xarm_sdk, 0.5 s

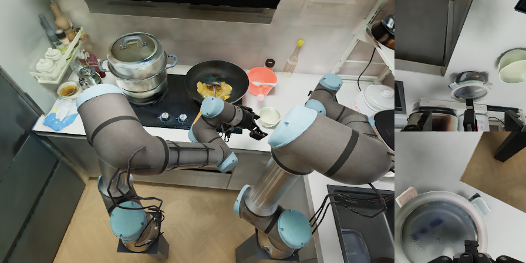R 481 -432 113, 0 0 -100, -39 92 0, 1. L 405 -216 221, 19 -76 -62, 97 24 0, 87. Camera -162 49 1031, 55 1 -84, 4 -100 1
right.set_servo_cartesian([481.1, -432.1, 113.1, 179.7, 0.1, -157.0])
right.set_gripper_position(5)
left.set_servo_cartesian([405.2, -215.6, 220.7, 179.6, 51.9, 103.5])
left.set_gripper_position(844)

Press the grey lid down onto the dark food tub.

right.set_servo_cartesian([489.9, -451.9, 101.1, 179.8, 0.1, -157.0])
right.set_gripper_position(0)
left.set_servo_cartesian([405.2, -215.7, 220.8, 179.6, 51.9, 103.6])
left.set_gripper_position(848)
